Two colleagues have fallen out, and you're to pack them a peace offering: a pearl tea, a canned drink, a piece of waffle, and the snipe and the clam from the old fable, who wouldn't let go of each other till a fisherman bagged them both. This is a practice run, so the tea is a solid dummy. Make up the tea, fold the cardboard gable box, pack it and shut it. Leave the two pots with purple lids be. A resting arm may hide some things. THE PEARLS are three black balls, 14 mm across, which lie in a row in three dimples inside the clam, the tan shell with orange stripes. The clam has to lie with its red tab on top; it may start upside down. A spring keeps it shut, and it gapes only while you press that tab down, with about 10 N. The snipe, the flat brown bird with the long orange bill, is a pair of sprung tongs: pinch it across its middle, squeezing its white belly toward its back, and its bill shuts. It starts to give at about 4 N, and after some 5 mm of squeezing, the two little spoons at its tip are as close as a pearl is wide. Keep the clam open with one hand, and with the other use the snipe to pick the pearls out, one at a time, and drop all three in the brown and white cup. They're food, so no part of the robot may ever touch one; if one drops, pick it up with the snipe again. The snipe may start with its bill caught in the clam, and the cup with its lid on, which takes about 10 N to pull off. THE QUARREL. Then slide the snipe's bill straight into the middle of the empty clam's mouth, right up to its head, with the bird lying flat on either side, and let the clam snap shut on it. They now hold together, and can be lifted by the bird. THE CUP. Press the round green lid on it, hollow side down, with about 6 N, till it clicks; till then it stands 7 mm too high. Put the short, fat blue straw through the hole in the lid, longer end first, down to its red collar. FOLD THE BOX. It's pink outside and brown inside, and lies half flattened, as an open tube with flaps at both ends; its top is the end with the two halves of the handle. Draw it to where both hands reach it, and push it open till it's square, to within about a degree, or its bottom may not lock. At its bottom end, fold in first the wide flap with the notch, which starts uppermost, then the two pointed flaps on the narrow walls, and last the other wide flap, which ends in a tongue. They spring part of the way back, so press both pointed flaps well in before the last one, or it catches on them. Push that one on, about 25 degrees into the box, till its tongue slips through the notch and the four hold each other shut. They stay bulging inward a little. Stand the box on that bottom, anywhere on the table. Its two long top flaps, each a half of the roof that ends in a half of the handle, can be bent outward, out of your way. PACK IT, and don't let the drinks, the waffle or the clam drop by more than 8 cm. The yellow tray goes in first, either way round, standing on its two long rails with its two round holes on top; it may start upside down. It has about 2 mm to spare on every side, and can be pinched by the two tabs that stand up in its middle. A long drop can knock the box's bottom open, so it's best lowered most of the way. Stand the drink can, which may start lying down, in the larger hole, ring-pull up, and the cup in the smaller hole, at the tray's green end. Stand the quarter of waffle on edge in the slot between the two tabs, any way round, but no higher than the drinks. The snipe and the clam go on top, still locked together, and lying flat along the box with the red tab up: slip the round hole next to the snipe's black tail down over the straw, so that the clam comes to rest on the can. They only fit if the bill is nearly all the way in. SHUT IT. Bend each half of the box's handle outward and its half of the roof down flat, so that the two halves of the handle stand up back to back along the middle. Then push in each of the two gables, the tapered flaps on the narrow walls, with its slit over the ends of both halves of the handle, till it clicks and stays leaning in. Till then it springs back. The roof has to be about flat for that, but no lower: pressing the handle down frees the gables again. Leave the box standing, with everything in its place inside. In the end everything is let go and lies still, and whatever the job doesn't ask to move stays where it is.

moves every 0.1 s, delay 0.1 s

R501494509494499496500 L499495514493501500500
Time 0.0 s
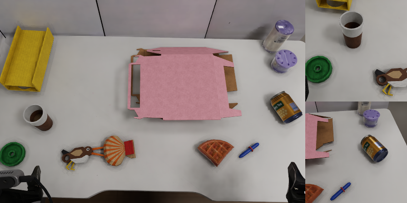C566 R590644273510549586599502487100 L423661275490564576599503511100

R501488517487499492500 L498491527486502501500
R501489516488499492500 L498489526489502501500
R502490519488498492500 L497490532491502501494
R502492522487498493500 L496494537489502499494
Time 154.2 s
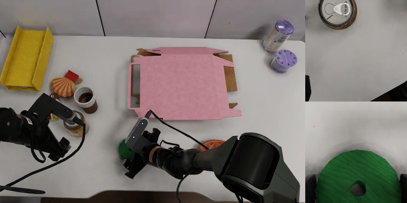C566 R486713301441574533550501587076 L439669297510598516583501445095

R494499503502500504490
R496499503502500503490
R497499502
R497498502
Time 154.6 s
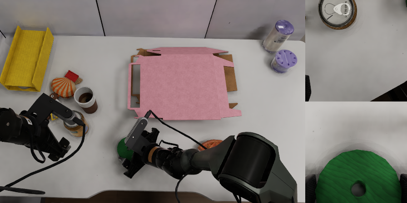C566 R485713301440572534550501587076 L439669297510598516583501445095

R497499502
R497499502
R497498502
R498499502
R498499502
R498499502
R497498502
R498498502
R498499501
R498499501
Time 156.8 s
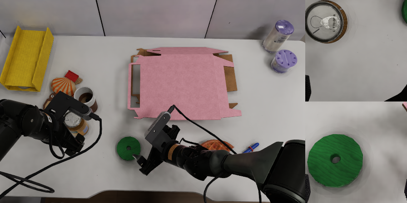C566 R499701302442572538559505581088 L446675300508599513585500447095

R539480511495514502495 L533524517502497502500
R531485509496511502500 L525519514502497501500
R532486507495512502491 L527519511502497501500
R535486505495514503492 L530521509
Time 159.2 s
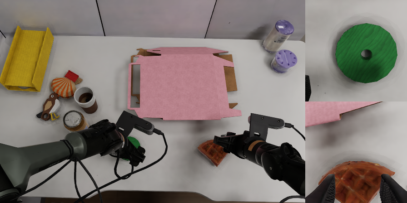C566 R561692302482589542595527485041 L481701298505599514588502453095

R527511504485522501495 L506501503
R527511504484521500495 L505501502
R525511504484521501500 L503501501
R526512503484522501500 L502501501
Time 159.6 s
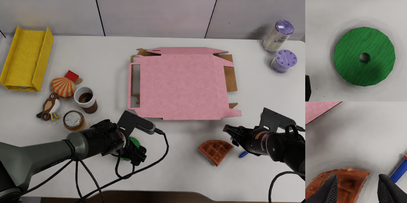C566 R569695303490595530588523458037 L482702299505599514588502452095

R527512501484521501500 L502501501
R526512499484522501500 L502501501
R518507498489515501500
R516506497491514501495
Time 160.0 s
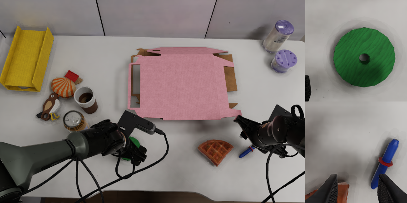C566 R576698304494598517578515439037 L482702299506599514588502452095

R515506497491513501495
R516507497490513501500
R511504497493510500500
R509503497494508500500
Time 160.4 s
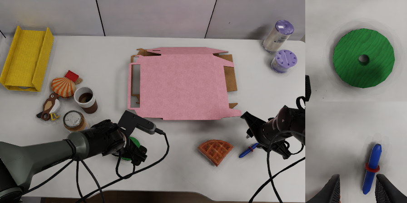C566 R581701304495600507567509426032 L482702299506599515588502452095

R509503497495508500500
R510503497494508500500
R510503497494508500500
R510503497494508500500
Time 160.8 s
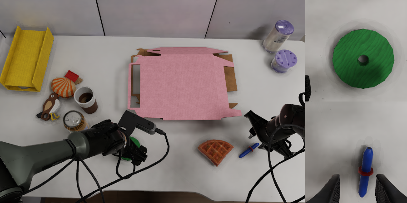C566 R583701304495600503562506421032 L482702299506599515588502452095

R510503496494507500500
R508502497496505500500
R505501497497503500500
R503500498
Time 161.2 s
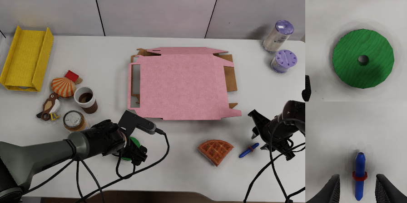C566 R585703304494600498556502417032 L482702299506599515588502452095

R502499498
R502499498
R502499498
R502499498
R502499498
R502500499
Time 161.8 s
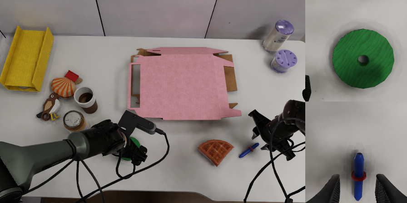C566 R585703304494600497555501417032 L482702299506599515588502452095

hold
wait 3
R500509499 L502510502
R499516499 L504519503
R499520499 L504523504
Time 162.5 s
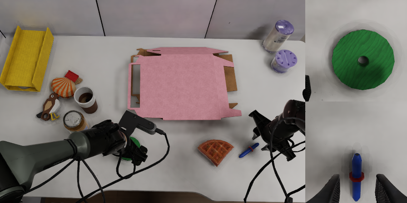C566 R586704303494600496555500416032 L483703300506599515588502452095

R499520500 L504521504
R498517499 L502518503
R498511499 L501511501
R498509499 L500509501
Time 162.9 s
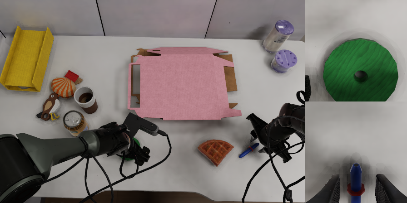C566 R586709303494600495555499416032 L484710301506599515587502452095

R498508499 L499508501
R498509499 L499510501
R498509499 L499510501
R498509498 L499510501
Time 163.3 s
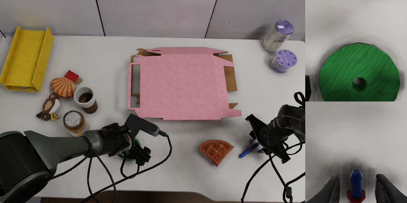C566 R586711303494600495554499416032 L485713301506599515587502451095

R498508499 L498509501
R498506498 L498506501
R498504499 L498503500
R497502498 L497501500
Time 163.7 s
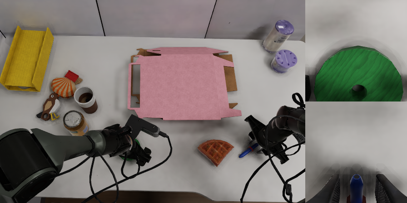C566 R586713303494600495554499416032 L485715301506599515587502451095

R497502498 L497501500
R498502498 L497501500
R498502499 L497501500
R498501499 L497501500
R498501499 L497501500
R498501499 L497501500
R498502499 L498501499
R498502499 L498501499
R498501499 L498501499
R498501499 L498501499
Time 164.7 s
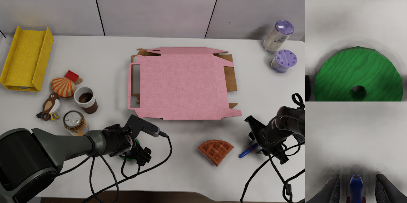C566 R586713303494600496554499416032 L485715301506599515587502451095

R498501499 L498501499
R498501498 L498501499
R498501499501500500468 L498501499499500500471
R499501499501500500468 L498501499499500500471
R499501500501500500483 L499500499499500500483
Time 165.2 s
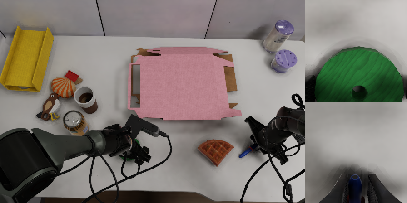C566 R586713303494600495554499416018 L485715302506599515588502452084

R499500500500500500491 L499500499499500500490
R499500500500500500491 L499500498499500500490
R499500500501500501491 L499500498499500500490
R497484499503499500491 L497485500
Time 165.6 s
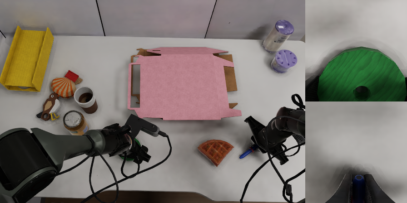C566 R586714303495600496554499416010 L485715302506599515587502451077

R496468499505497500491 L494470502500499500490
R493464497509495499491 L486462507502497499490
R490469492511492499491 L479460512503496498490
R489477491512491498491 L477464514503495498490
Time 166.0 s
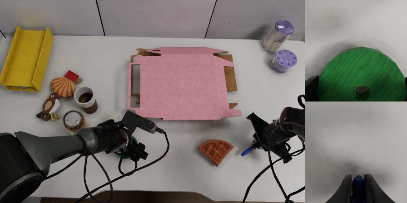C566 R585705303495600503556505418010 L482708303506599516588502453077

R489482492513490498491 L472467511503495498490
R490484495514490498491 L469468508502495499490
R491485498515490498491 L469469507502496499490
R490486502515489498491 L468471508502495499490
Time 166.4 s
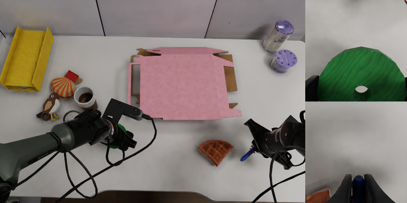C566 R582700299496599513563513423010 L475699308508598520591501458077

R488488505515488498491 L467472509501495499490
R487489507515488498491 L467474509501495500490
R486489510515487498491 L467478514499495501490
R484489512514487498491 L468480520498494501490
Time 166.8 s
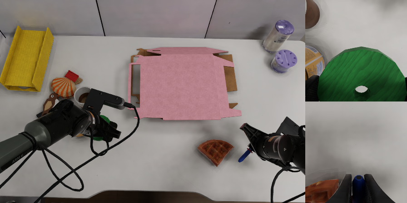C566 R578697299495596528573523435010 L462690312506597522594502465077

R484490513514487497491 L471481523498494500490
R483490514514487497491 L471484525497494500490
R482489515514486498491 L470489525495495500490
R482489515514487499491 L471493524494495501490
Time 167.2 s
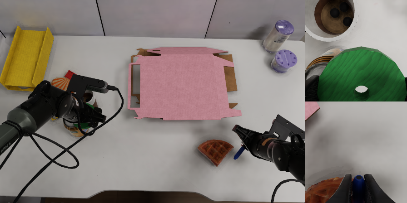C566 R573695302493592539582528449010 L452686320503598520596502473077

R477488517515484499491 L482495515495498500490
R472487519517482499491 L493496507
R469486521518480498491 L500496501
R468486521518479498491 L502496500
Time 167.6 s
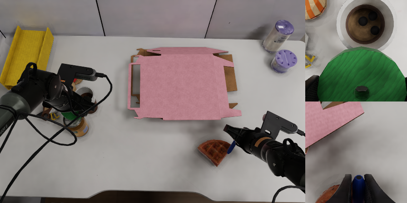C566 R566693307487585550589533468010 L445685325501599516597502477077

R465487520518479498491 L503496500
R463487520518479498491 L503496501
R461486519519480497491 L503496501
R461486519519481497491 L503496501
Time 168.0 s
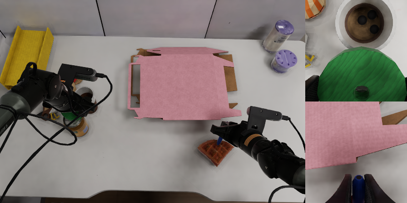C566 R556690313475576560594534495011 L445685325501599515597502476077

R461485519519482497491 L503496501
R460484519519481498491 L503496501
R457481515519481499491 L503497501
R453479511519480500491 L502499500
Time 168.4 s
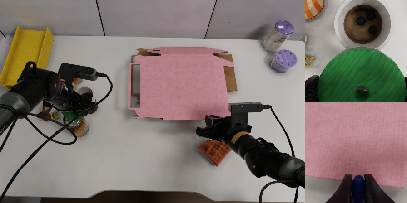C566 R544688318465566566593530520011 L446684325502599515597502476077

R465483508515486501491
R465483505515486501490
R462482502516485502490
R467483501514487502490
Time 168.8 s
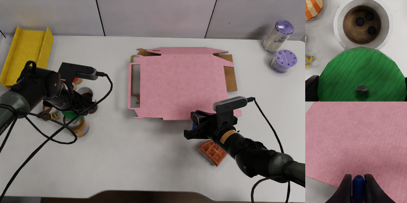C566 R533685319454557568589526539011 L446684325502599515597501476077

R465481499515487502490
R461480496516486503490
R467482497514488502490
R466481495515488504490
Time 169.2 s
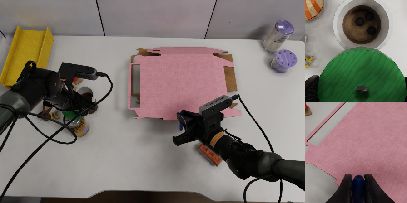C566 R523682318443548567581520555011 L446684325502599515597501476077

R462480491516487504490
R467482492514488504490
R466480489515488504490
R468480488514489505490
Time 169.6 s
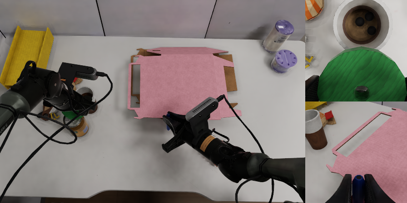C566 R513679316434538564573514567011 L446684325502599515597501476077

R468481486514488505490
R478484492510492504490
R482485493509494504490
R483486492509494504490
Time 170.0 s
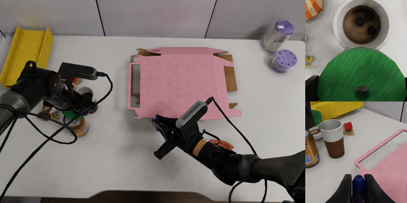C566 R505677312426530560565509575011 L446684325502599515597501476077

R483486491509494504490
R485487493508495504490
R487487494507496504490
R488488495506496504490
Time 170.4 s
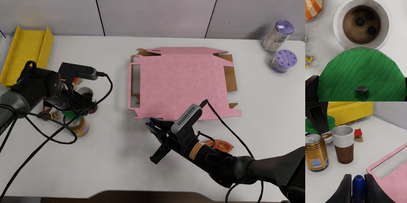C566 R502675310423526558561506579011 L446684325502599515597501476077

R489488495506496503490
R489489495506496503490
R489489495506496503490
R491490497505497503490
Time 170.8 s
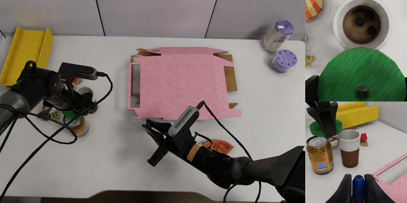C566 R499674308420523556558504581011 L446684325502599515597501476077

R493490498504498503490
R495491499504499503490
R495491500503499502490
R496492500503499502490
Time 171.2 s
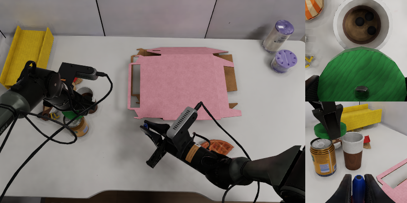C566 R498674307419521555557503582011 L446684325502599515597501476077

R497492501503500502490
R497492501503500502490
R497493501503500502490
R497493501502499502490
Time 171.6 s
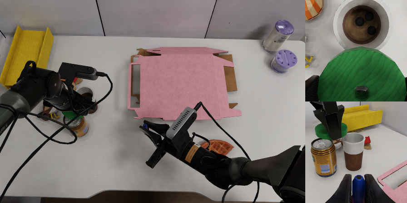C566 R498674307419521555557502582011 L446684325502599515597501476077

R497492501502500502490
R498492501502500502490
R498492502502500502490
R497492501502500502490
R498492501502500502490
R498492502502500502490
R498492501502500502490 L503502512
R498492502502500502490 L505503521
R498492502502500502490 L505502521
R498492502502500502490 L505501520
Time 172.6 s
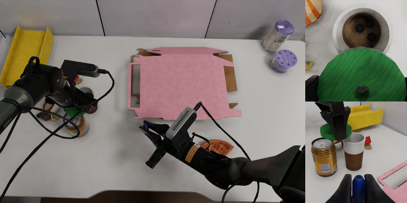C566 R498674307419521555556502583011 L447685329502599514597501476077

R498492502502500503490 L505501518
R498492501502500502490 L505501518
R498493501502500502490 L504500516
R498493501502500502490 L504500513
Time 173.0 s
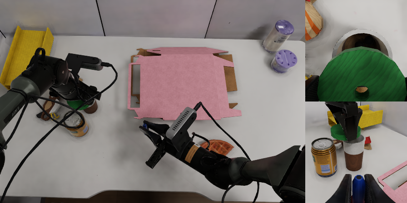C566 R498674307419521555556502583011 L448686334502599514597501476077

R498493501502500502490 L503499509
R498493501502500502490 L502501507
R498493501502500502490 L502503506
R498493501502500502490 L502504507
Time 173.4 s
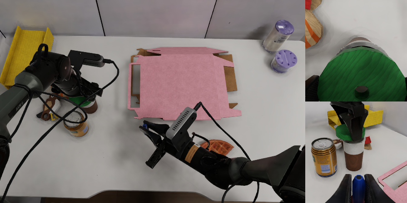C566 R498674307419521555556502583011 L449687337502599514597501476077

R498494501 L502504507
R499495501 L502502507
R499496500 L502499507503500499490
R500498500 L502497507504500499490
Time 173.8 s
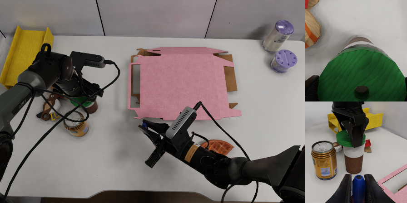C566 R497673307419519555556502583011 L449689337502599512597501476077

R500498500 L502497506503500499490
R500498500 L502497505503500499490
R500498500 L502497505
R500498500 L501497505
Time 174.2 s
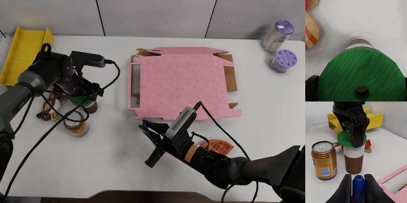C566 R497673307419519555556502583011 L449689337502599513597501476077

L501497505
L501497505
L501497505
L501497504
L501498504
L501498503
L501498502
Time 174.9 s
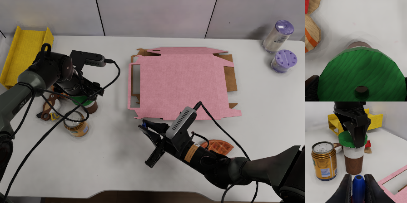C566 R497672307419519555556501583011 L449689338503599514597501476077

L501498501
L500498501
L500498502
L500498502
L501498501
L501498501
L501498501
L500498502
L500498502
L500498501
L501498501
L500498501
L500498501
L500498501
L500498501
L500498501
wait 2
L500500502
L500501502
L500504502
L500507502
L500506501
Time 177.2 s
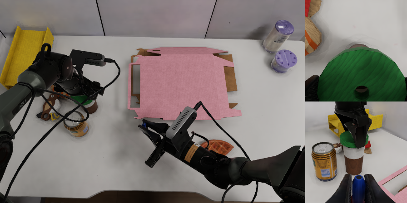C566 R497672307419519555556501583011 L450689339503599516597501476077

L500508499
L500511497
L500513497
L499514496
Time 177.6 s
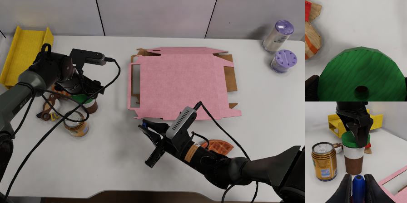C566 R497672307419519555556501583011 L450689340503598518597501476077

L499512496
L499510496
L499510496
L499510496
L500509496
L500509496
L499508496
L499508496
L499508496
L499508496
L499508496
L499508496
L500508496
L500508496
L499508496
L499512496
L499515495
L499518494
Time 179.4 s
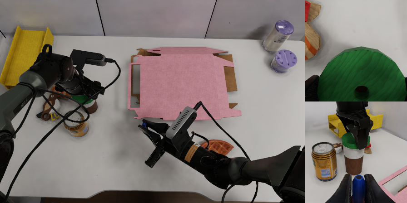C566 R497672307419519555556501583011 L450690340503598518597501476077

L499521494
L499520494497499501490
L499520494497499501490
L498520493496499501490
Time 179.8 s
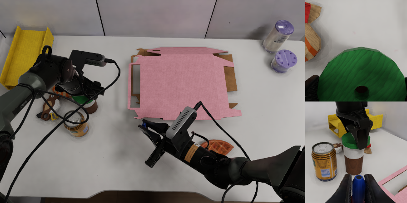C566 R497672307419519555556501583011 L450690340504598519597501476077

L498520493496500501490
L498519493496500501490
L499513494496500501490
L499507496496499501490
L499507496496499501490
L499508496496499501490
L499508496496500501490
L499508496496500501490
L499508495496500501490
L499508496496499501490
L499508496496499501490
L499508495496500501490
L499508495496500501490
L499508496496500501490
L499508496496499501490
L499508496496499501490
L499508496496500501490
L499508496496500501490
L499508496496500501490
L499504495496499501490
L499500495496499501490
L499496496496500501490
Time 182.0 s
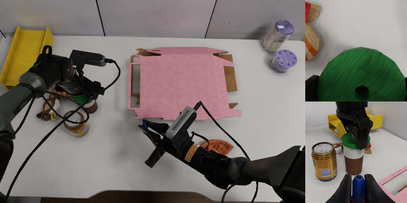C566 R497672307419519555556501583011 L450690340504598519597501476077

L499492496497500501490
L499490495
L499487495
L500488498
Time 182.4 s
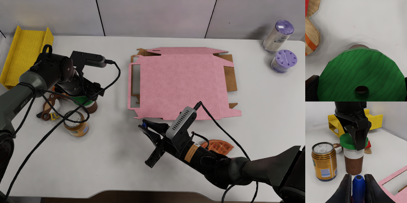C566 R497672307419519555556501583011 L449691339503599516597501476077

L500490499
L500492500
L500494500
L500494499
L500493499
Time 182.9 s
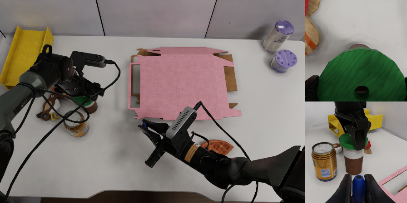C566 R497672307419519555556501583011 L449691339503599515597501476077

L500493499
L500493499
L500493499
L500493499
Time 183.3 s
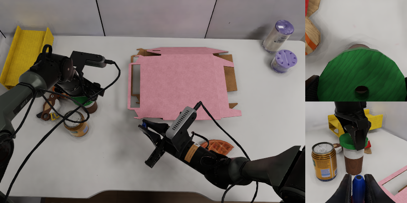C566 R497672307419519555556501583011 L449691339503599515597501476077

L500494499
L500495499
L500496500
L500497500
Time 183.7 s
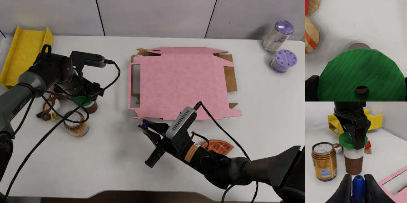C566 R497672307419519555556501583011 L449690338503599515597501476077

L500497500
L500497500
L500497500
L500497500
L500497500
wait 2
